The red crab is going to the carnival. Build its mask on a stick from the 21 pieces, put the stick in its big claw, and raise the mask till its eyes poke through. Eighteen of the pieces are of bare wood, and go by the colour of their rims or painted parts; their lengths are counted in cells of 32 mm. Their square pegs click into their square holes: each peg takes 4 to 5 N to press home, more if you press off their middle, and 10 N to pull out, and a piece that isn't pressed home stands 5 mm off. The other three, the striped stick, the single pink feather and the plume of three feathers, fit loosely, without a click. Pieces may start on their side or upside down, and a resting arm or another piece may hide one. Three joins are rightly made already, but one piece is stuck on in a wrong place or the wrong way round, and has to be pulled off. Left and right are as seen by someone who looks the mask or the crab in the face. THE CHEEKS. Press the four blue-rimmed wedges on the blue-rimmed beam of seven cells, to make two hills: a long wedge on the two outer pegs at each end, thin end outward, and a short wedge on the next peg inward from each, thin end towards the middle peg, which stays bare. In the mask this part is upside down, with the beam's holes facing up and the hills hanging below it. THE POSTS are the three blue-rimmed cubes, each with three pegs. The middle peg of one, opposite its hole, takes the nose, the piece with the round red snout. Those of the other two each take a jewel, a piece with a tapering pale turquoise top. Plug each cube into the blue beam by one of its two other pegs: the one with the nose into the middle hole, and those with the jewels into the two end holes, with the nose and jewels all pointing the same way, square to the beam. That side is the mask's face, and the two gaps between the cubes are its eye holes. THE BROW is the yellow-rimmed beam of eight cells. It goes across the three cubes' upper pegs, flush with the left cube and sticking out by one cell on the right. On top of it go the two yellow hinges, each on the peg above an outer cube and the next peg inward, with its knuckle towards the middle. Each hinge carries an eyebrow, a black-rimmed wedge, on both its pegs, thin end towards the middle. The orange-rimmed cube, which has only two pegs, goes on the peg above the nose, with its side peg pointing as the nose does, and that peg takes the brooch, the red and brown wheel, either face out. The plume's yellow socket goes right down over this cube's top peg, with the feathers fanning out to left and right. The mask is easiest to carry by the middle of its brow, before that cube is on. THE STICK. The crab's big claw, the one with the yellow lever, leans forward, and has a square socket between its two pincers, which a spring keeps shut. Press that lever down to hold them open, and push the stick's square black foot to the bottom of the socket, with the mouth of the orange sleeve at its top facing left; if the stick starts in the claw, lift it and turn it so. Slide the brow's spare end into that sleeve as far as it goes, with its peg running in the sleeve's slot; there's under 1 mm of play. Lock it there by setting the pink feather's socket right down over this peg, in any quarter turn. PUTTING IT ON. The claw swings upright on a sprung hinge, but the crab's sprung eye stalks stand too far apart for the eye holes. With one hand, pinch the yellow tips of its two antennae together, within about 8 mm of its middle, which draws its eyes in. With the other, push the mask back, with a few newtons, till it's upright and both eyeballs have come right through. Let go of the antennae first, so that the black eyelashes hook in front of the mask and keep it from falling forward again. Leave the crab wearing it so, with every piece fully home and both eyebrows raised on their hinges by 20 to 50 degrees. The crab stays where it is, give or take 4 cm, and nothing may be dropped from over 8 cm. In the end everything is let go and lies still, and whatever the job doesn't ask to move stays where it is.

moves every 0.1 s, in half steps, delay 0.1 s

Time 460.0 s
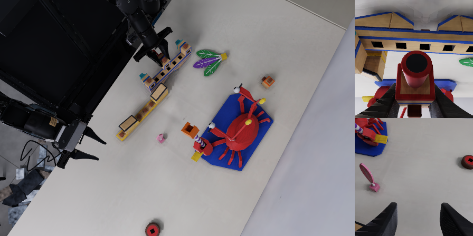C578 R446684265571562466458498409042 L490710346543577453570504571031

R503484500498500494500 L506516508505500496490
R503484500498500494500 L506514508505500496490
R503484498498500494500 L506514508508500497490
R502484499498498494500 L506514508508500497490
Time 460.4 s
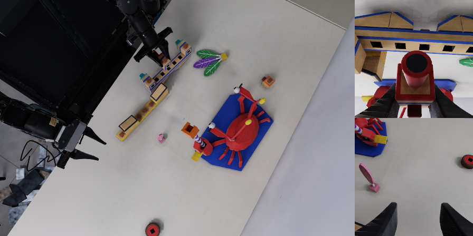C578 R446684265571562466458498409042 L491711346543576452570505571031

R503484500498498494500 L506514508508500497490
R503484500498498494500 L503514508506500498490
R503484500498500494500 L503512508506500498490
R504484499496500495500 L503512508506500498490
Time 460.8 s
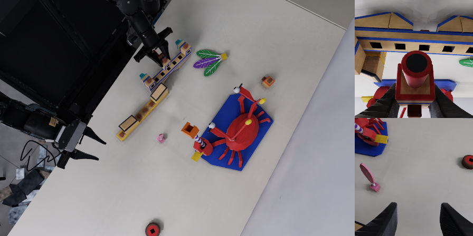C578 R446684265571562467459498409042 L491711346543577453570504571031

R503484500498500494500 L505512506506500498490
R502484499498500494500 L506512508506500498490
R503484500498500494500 L503512508506500498490
R503484500498500494500 L503512508506500498490
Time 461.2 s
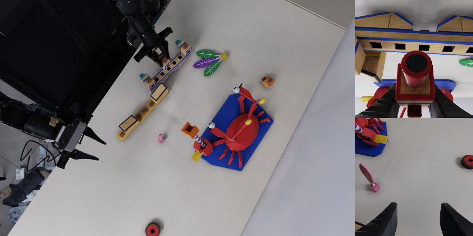C578 R446684265571562467459498409042 L491711346543577453570504571031

R503484500498500494500 L503512508506500498490
R503484498498500494500 L507514510508500497490
R504484499498500494500 L510514510508502494490
R503484500498498494500 L511520512509500496490
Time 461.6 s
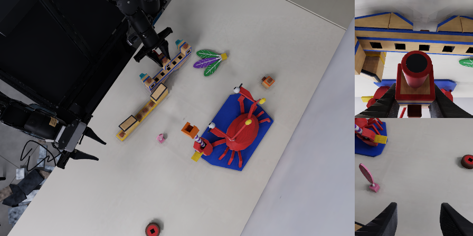C578 R446684265571562467458498409042 L491711346543577453570504571031

R503484500498500494500 L514526512509500496490
R503484500496498495500 L513530511508500497490
R503484500498500494500 L509530509506500498490
R503484500498500494500 L506528505
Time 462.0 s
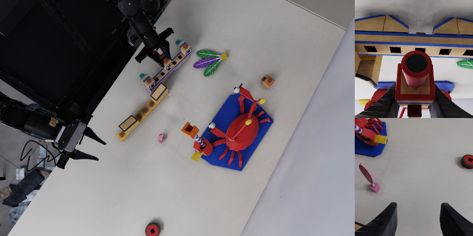C578 R446684265571562467458498409042 L492713347544577454570503571031

R503484500498500494500 L506526505
R503484500498500494500 L507524507
R504484499496500495500 L509522509
R504484499496498495500 L509520509
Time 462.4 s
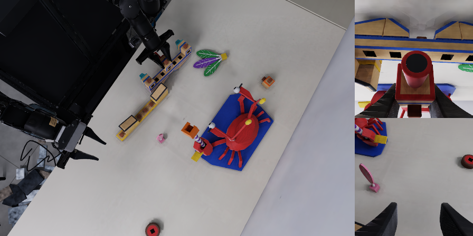C578 R446684265571562467458498409042 L492715346544577454570503571031

R502484499498500494500 L507518507503500498490
R502484499496498495500 L506516508
R503484500498500494500 L506516508
R503484500498500494500 L505516511506500498490
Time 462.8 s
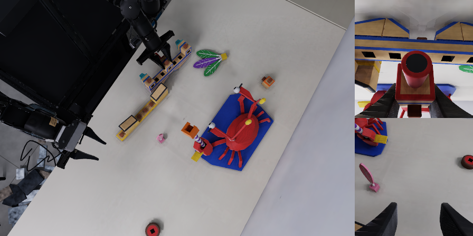C578 R446684265571562467459498409042 L492715346544576453570504572031

R503484500498500494500 L505516511508500497490
R503484498498500494500 L505514511508500497490
R503484500498500494500 L505514511508500497490
R503484500498498494500 L505514511506500498490
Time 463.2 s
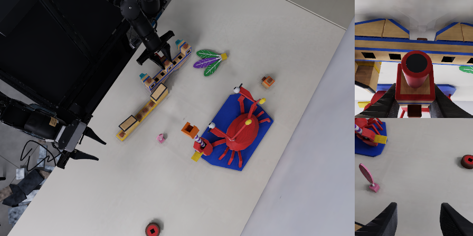C578 R446684265571562466458498409042 L492716346544576453570504571031

R503484500498500494500 L505514511506500498490
R503484500496498495500 L505514511506500498490
R503484500498500494500 L505514511506500498490
R503484500498500494500 L505514511506500498490
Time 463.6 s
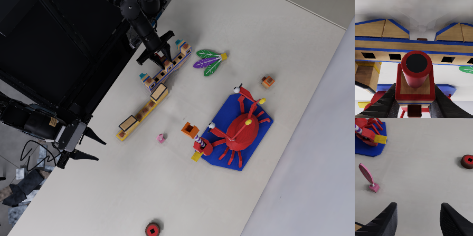C578 R446684265571562466458498409042 L492716346544576453570504571031

R503484500498500494500 L507512510506500498490
R503484500498500494500 L507512510506500498490
R503484500498498494500 L505510506505500496490
R504484499498498494500 L503510508505502496490
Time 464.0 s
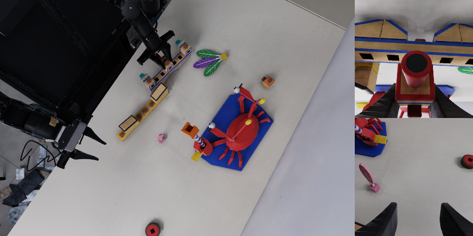C578 R446684265571562466458498409042 L493716346544577453570504572031

R503484500496498495500 L503510508505502496490
R503484500498500494500 L505508506
R504484499498500494500 L505508506
R503484498498500494500 L505508506
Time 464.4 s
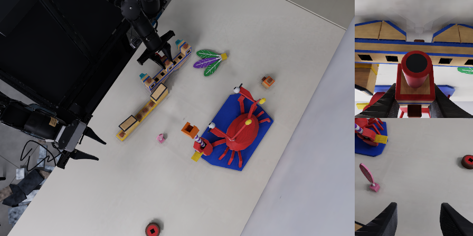C578 R446684265571562467459498409042 L493716347544577453570503571031

R502484499498500494500 L502508506
R503484500498500494500 L502508506
R504484499498500494500 L503508508
R503484500498500494500 L505508506
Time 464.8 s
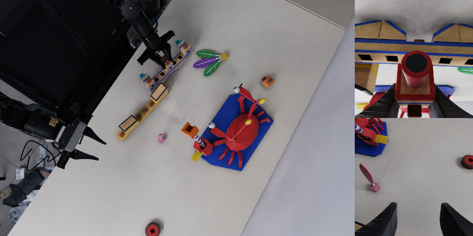C578 R446684265571562467459498409042 L493716347544577453570503571031

R503484500498500494500 L505508506
R503484500498500494500 L503508508
R504484499496500495500 L502508506
R503484498496500495500 L504508505
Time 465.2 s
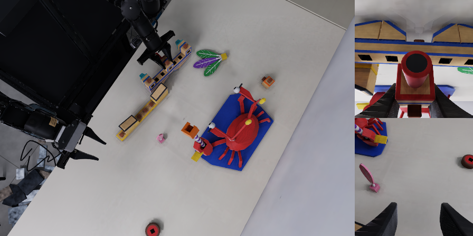C578 R446684265571562467458498409042 L493716347544577453570503571031

R502484499498500494500 L505508506
R503484500498498494500 L505508506
R503484500496498495500 L502508506
R503484500498500494500 L502508506
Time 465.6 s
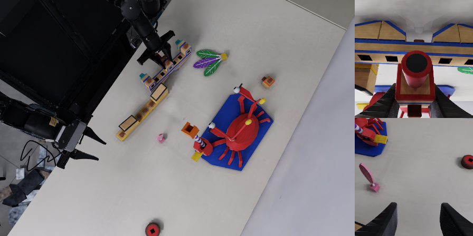C578 R446684265571562467459498409042 L493716347544577453570503571031

R503484500498500494500 L505508506
R503484498498500494500 L504508505
R503484498498500494500 L502508506
R503484500498498494500 L502508506
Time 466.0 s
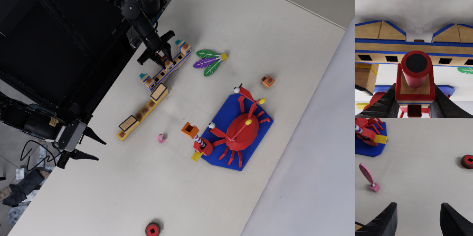C578 R446684265571562467459498409042 L493716347544577453570503571031

R503484500498500494500 L505508506
R503484500498500494500 L505508506
R503484500498500494500 L502508506
R503484500498500494500 L502508506
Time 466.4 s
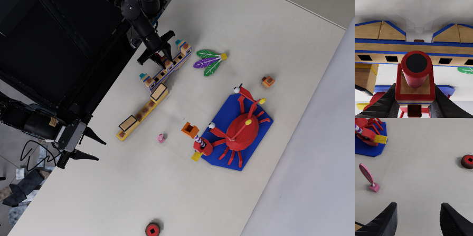C578 R446684265571562467458498409042 L493716347544577453570503571031

R503484500496500495500 L505508506
R504484499496500495500 L503508508
R503484498498500494500 L502508506
R502484499498500494500 L504508505
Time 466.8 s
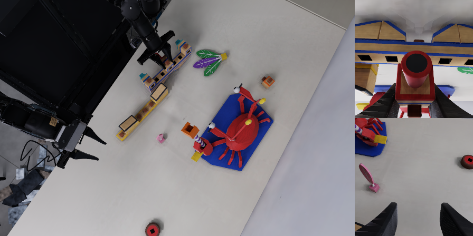C578 R446684265570562466458498409042 L493716347544577453570503571031

R503484500498498494500 L504508505
R503484500498498494500 L504508505
R503484500498498494500 L502508506
R503484500498500494500 L502508506
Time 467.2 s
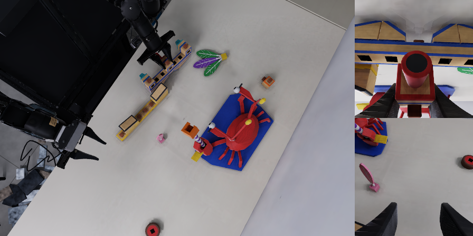C578 R446684265571562467459498409042 L493716347544577454570503571031

R503484498498500494500 L504506505
R503484498498500494500 L504504505
R503484500498500494500 L504504505
R503484500498500494500 L502504506
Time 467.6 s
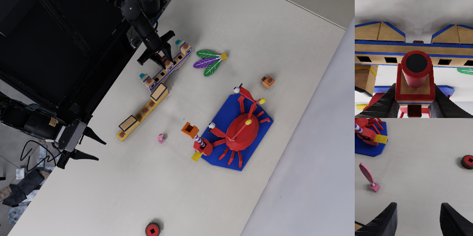C578 R446684265571562467459498409042 L493717347544577454570503571031

R503484500498500494500 L501504504
R503484500498500494500 L504506505
R503484500498500494500 L504504505
R504484499498500494500 L504506505
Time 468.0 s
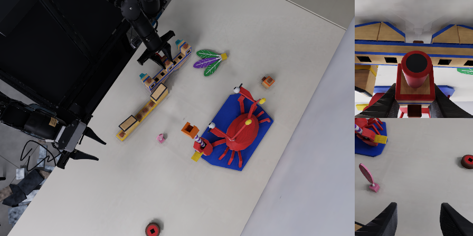C578 R446684265571562467458498409042 L493717347544577454570503571031

R503484500496500495500 L502506506
R503484500496498495500 L505508506
R503484498498500494500 L505510506504500499490
R503484498496498495500 L505510506
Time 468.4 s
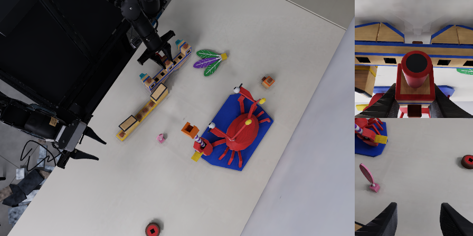C578 R446684265571562467459498409042 L493717347544577454570502571031

R503484500498500494500 L505510506
R503484500498500494500 L504508505
R503484500498500494500 L502508506
R502484499498500494500 L502506506
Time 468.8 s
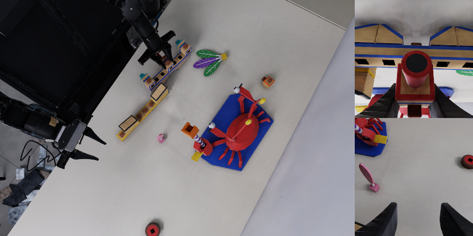C578 R446684265571562466458498409042 L493717347544577454570502571031

R503484500498500494500 L501506504
R503484500498498494500 L502506503
R503484500498498494500 L502506503
R503484500496498495500 L502506503
R503484500498500494500 L501506504
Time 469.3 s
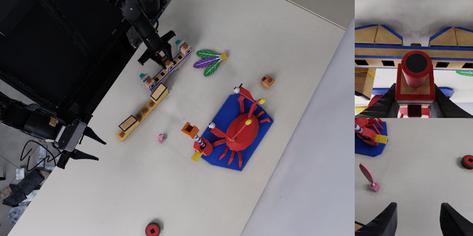C578 R446684265571562467459498409042 L493718347544577454570502571031

R503484500498500494500 L501506504
R503484498498500494500 L502504503
R504484499498500494500 L504504505
R503484500498500494500 L502504503
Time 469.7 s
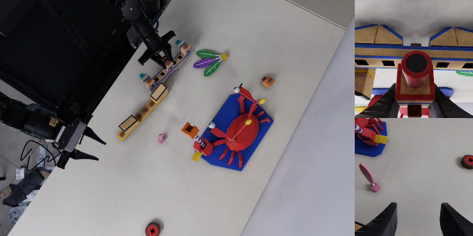C578 R446684265571562467459498409042 L493718347544577454570502571031

R503484500498500494500 L501506504
R503484500498500494500 L502506503
R503484500498500494500 L504508505503500498490
R503484500498500494500 L504508505
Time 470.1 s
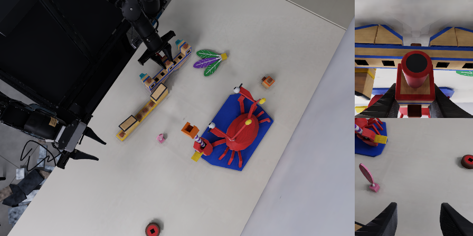C578 R446684265571562467458498409042 L493718347544577454570502571031

R504484499496500495500 L504508505
R503484498496498495500 L504508505
R502484499498500494500 L504506505
R503484500496498495500 L504506505
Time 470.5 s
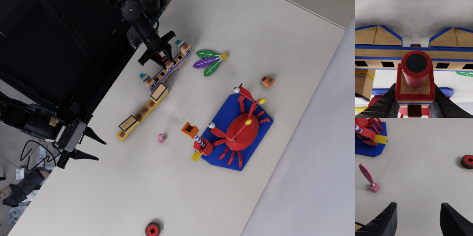C578 R446684265571562467459498409042 L493718347545577455570501571031

R503484500498500494500 L501506504
R504484499498500494500 L502506506
R503484498498500494500 L504506505
R503484500498500494500 L504506505
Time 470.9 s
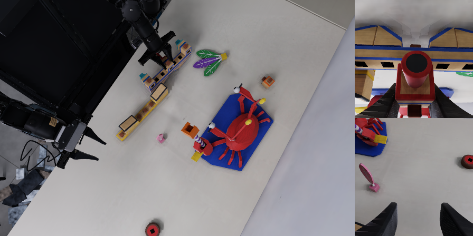C578 R446684265571562466459498409042 L493718347545577455570501571031

R503484500498500494500 L502508503
R503484500498500494500 L502510503
R503484500498500494500 L501512504
R503484500498498494500 L502514506
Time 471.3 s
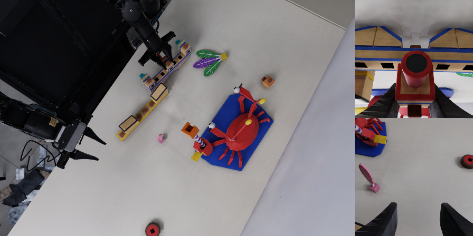C578 R446684265571562466458498409042 L493719347545577455570501571031

R503484500498498494500 L502514506
R503484500496498495500 L502516506
R503484500498500494500 L499516506
R504484499498500494500 L501510504
